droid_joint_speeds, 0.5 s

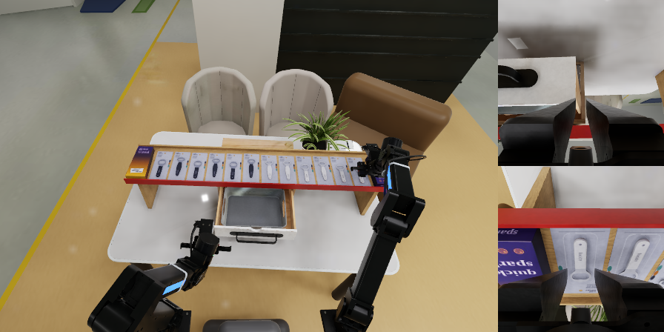R joints -25 132 123 -53 -9 -20, 525 -464 266, 44 -1 -90, 4 100 1, 33. L joints -30 76 13 20 -17 -17, 280 166 196, 76 -6 -65, 10 100 2, 12. Camera -116 57 1095, 63 -4 -77, -2 -100 3

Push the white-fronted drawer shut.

[0.04, -1.06, -1.53, 0.71, -0.05, 0.07, 0.29, -0.21, 0.85, 0.24, 0.58, -0.18, -0.13, 0.90]
